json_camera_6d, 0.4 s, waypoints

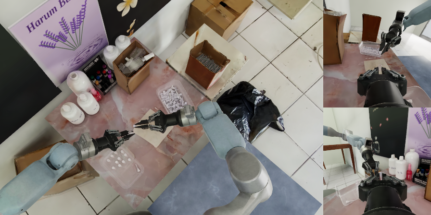R -102 75 1103, -97 18 16, -12 -94 33, 9. L -125 109 1146, 76 -23 60, 53 75 -39, 12. Camera 1233, 0 -29 -96
{"right": {"position": [-0.102, 0.075, 1.103], "rotation": [-0.208, -0.306, -0.929, -0.117, -0.935, 0.334], "gripper": 0.009}, "left": {"position": [-0.125, 0.109, 1.146], "rotation": [0.365, -0.620, -0.694, 0.532, 0.751, -0.391], "gripper": 0.012}}

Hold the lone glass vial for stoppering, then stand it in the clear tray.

{"right": {"position": [-0.129, 0.086, 1.085], "rotation": [-0.176, -0.350, -0.920, -0.113, -0.921, 0.372], "gripper": 0.000}, "left": {"position": [-0.125, 0.109, 1.146], "rotation": [0.365, -0.620, -0.694, 0.533, 0.751, -0.391], "gripper": 0.000}}
